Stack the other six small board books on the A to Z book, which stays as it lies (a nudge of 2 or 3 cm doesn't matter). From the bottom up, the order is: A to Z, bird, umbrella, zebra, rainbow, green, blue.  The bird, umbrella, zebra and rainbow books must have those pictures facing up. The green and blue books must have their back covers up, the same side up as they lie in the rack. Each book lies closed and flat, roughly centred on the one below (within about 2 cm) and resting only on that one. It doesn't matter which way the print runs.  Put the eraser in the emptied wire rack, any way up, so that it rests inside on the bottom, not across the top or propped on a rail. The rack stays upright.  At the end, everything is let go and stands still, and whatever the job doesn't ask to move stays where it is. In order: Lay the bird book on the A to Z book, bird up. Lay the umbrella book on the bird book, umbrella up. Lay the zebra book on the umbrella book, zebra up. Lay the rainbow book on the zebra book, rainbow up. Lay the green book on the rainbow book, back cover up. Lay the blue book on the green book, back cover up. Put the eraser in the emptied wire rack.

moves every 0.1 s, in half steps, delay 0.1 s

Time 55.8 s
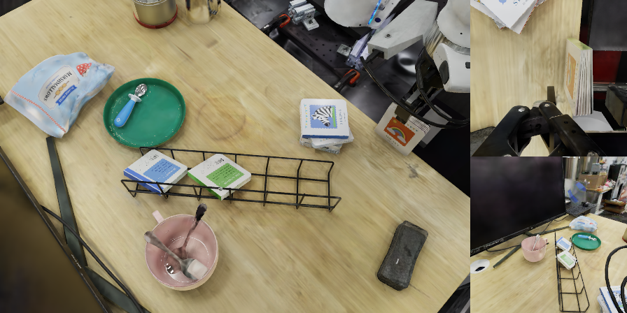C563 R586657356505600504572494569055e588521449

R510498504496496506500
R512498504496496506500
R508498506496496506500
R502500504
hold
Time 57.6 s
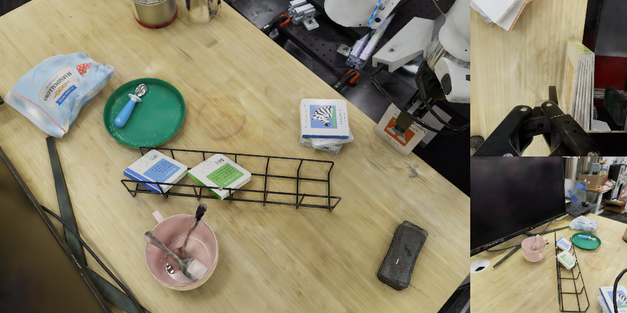C563 R589669357500600500570499571047e585521440

R500500500500500500460
R500500500500500500469
R500500500500500500479
R500460500500500500481
R500420500500500500481
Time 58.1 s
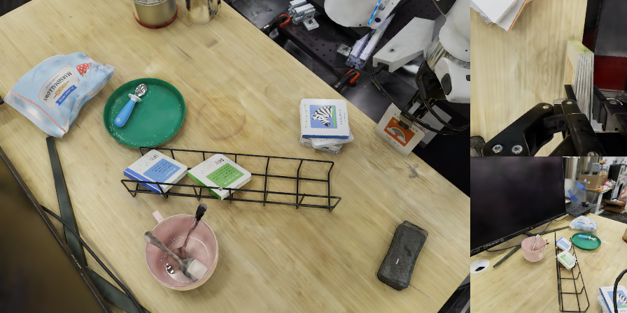C563 R589668357500600500570500571020e585521441

R502430502500500500481
R506476504
R500516500
R498508496
R500494498
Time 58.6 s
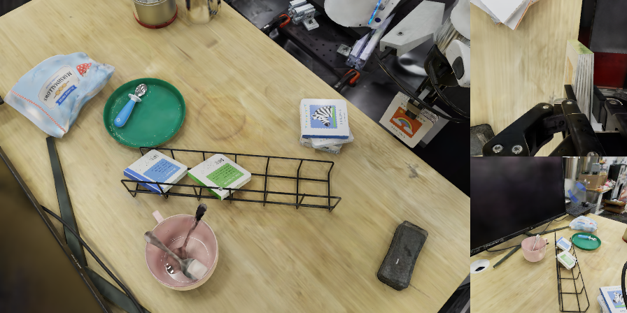C563 R589660357500600500570500571020e590521450

R502496502
hold
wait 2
R494484498502510512490
R486468498502522524490
R472462497503524536490
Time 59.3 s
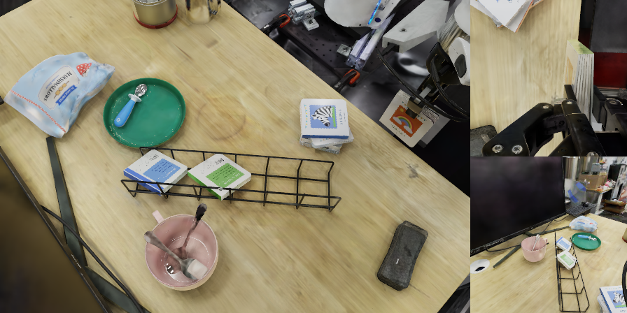C563 R588658357496600501574503567020e591521451

R466470497503524534490
R454484495501522534490
R448488493497520534490
R446494499495518536490
R444498501493518536490
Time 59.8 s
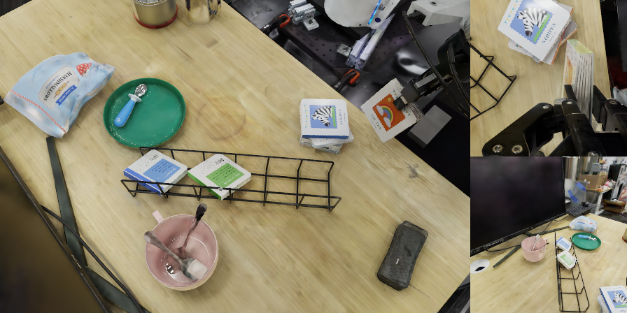C563 R578652357467594505582526551020e598522452

R440500503489516538490
R440502503487514536490
R442510511483510536490
R444514511479508534490
R466512509486504520490
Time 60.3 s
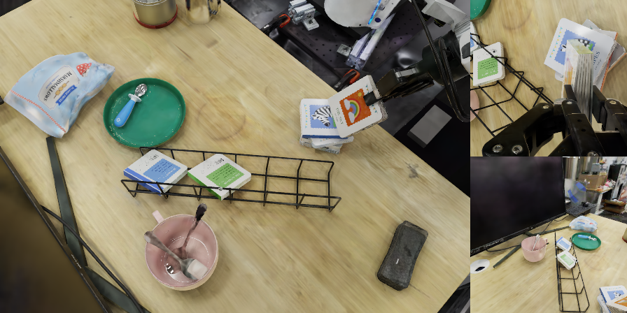C563 R563653359440580501575556535020e605525450

R474514509486502516490e526510497
R476514506482502516490e526512495
R472520511482502518490
R484514508490500510490
R490508500490500508490
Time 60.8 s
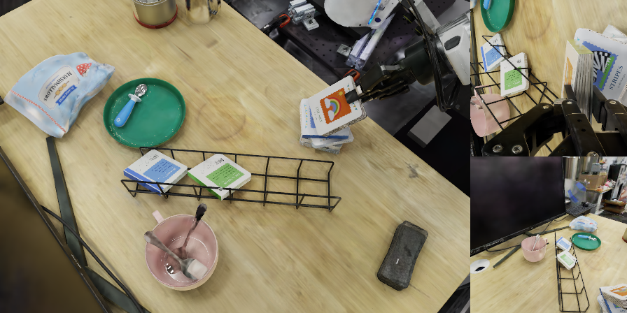C563 R556657362428569493566571525020e614529449

R490512500488500508490
R488516504488500508490
R492514502490500508490
R492512500492500506490
R490514502492500506490
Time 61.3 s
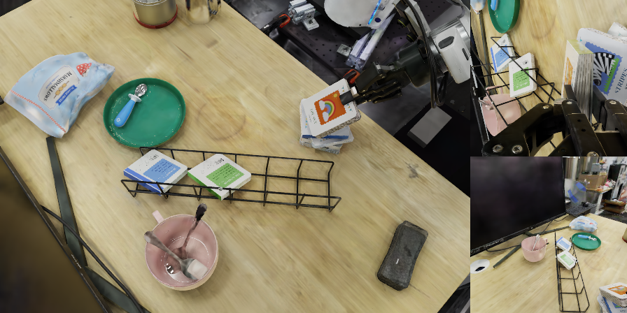C563 R554660362424564488562577518020e621533449

R490512502492500506490
R496506500494498504490
hold
hold
hold
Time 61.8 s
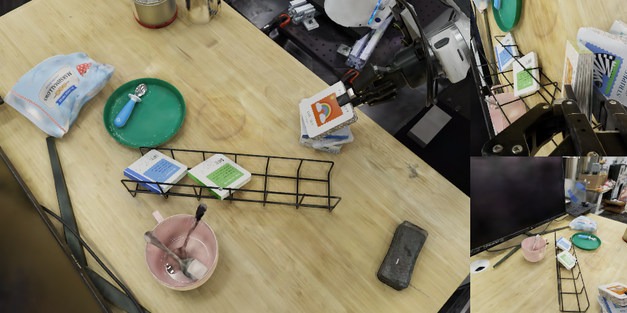C563 R553661362422561485560579514020e626536449

hold
hold
R502512502500500500527
R506522504500500500527
R508528506500502500527
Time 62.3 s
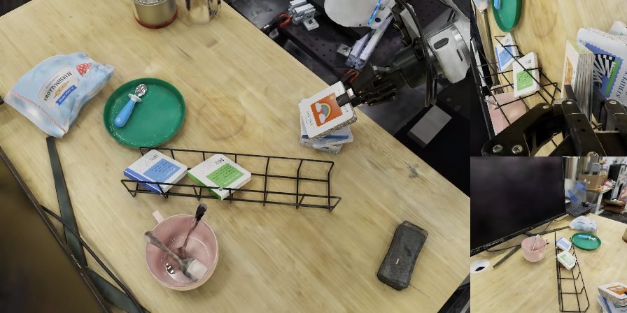C563 R554663363422561485559579514024e627537448

R506526502500500502517
R506524502500500502508
R506526502
R522514506
R534502507
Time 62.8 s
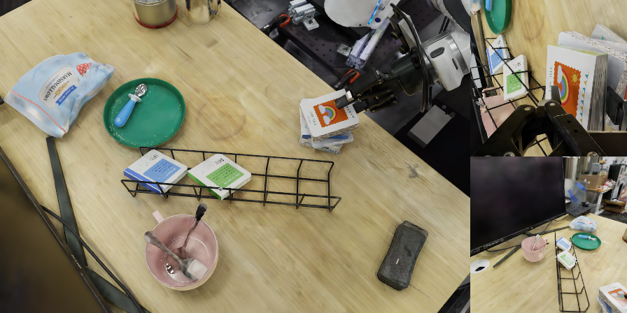C563 R556669364422561485559579514047e629539445

R544494511e478480520
R542496513e476480516
R528470507
R518444504
R516428508
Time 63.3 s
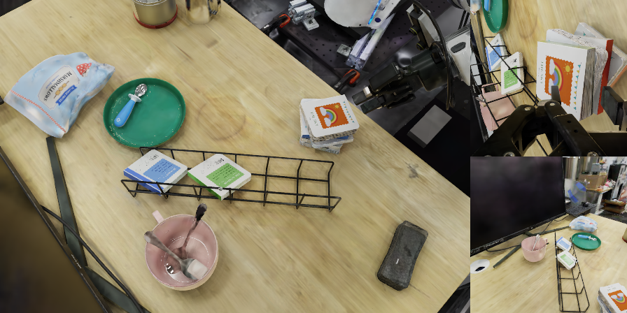C563 R564665366422560485559580514047e625535449

R514432510
R508460506
R504488504
R496504502
hold
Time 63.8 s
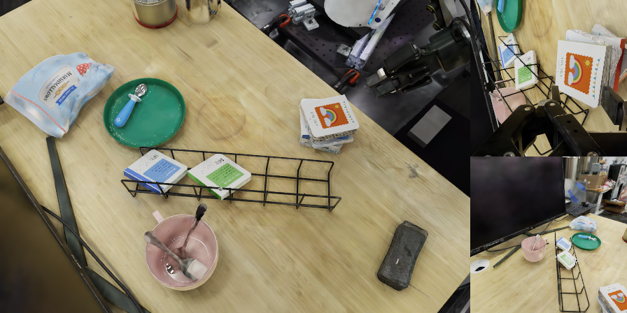C563 R567655367422561485559580514047e617530460

hold
hold
hold
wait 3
R482480486508504486500
R461460473515508470500
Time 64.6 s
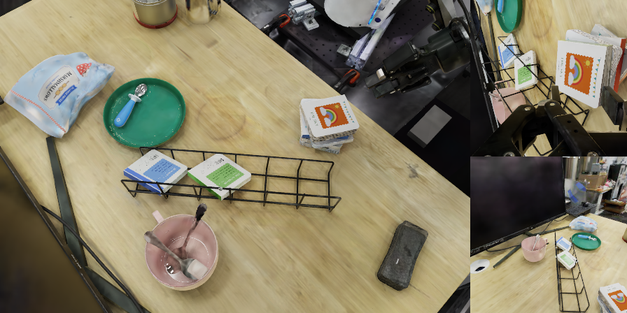C563 R566654366422562486560579514047e616530459

R441472463515510468500
R441500465512510476500
R445516463510508482500
R463506473506506488500
R461510471504506492500
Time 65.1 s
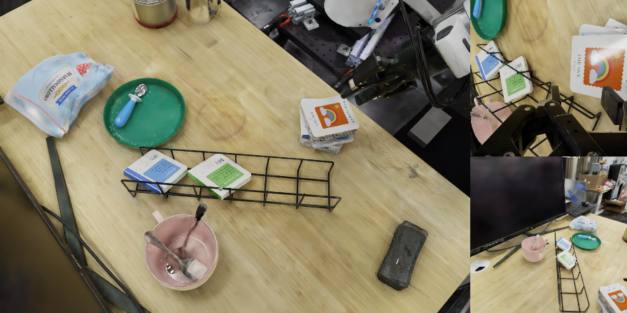C563 R553651358438578498577562516047e602524450

R457516473502508494500
R439522461502512492500
R453516467502508492500
R461514469500508498500
R457512469498512502500e399506458
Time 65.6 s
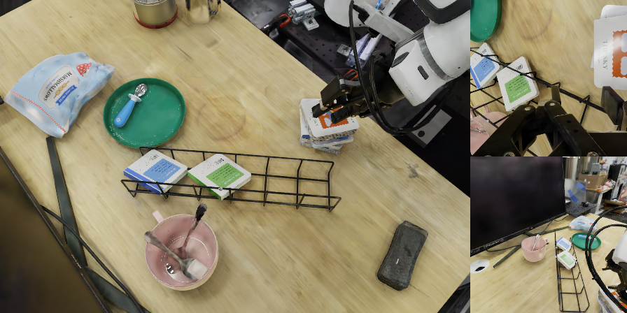C563 R541655351443582504582556511047e585522436

R439520459496514502500
R449522469498510498500
R457510469494508504500e423520473
R455502467492512510500e434522475
R437514457490516510500
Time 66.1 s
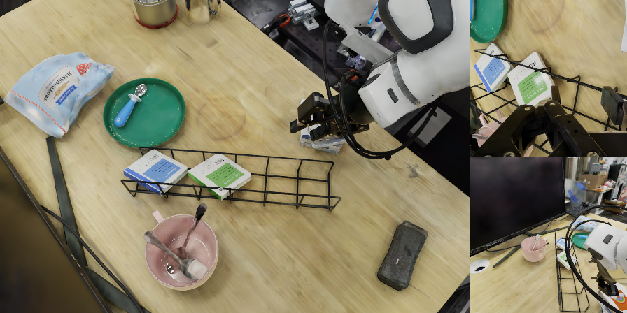C563 R530657343442581506581558501047e565525428

R451520469492510504500
R459514473488510510500
R461510475486512514500
R451518471488512514500
R460522477490510508500
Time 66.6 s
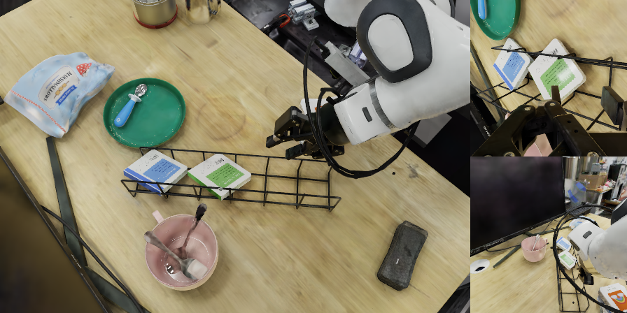C563 R519661335436577505576564486047e553531421

R472516483490506510500
R482514488490506510500
R482520490492506508500
R482520490494506506500
R484514490494504506500
